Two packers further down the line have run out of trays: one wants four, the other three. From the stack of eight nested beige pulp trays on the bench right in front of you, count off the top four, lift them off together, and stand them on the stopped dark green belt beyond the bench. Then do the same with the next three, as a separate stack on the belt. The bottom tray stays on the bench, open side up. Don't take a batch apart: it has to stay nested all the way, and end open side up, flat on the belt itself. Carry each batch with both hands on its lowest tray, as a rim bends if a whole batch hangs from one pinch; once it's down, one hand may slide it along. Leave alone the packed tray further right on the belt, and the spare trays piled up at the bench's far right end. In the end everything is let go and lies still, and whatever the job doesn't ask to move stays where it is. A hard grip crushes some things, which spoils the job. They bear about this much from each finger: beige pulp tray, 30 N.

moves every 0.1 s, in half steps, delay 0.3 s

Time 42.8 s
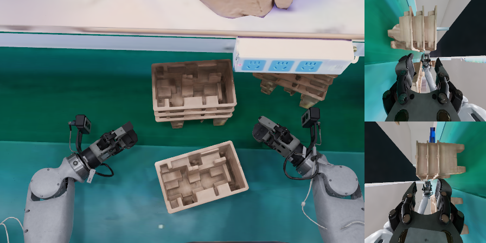C570 R551721331427499568500600500049e590691215 L468721326578500562500400499050e431690216

done
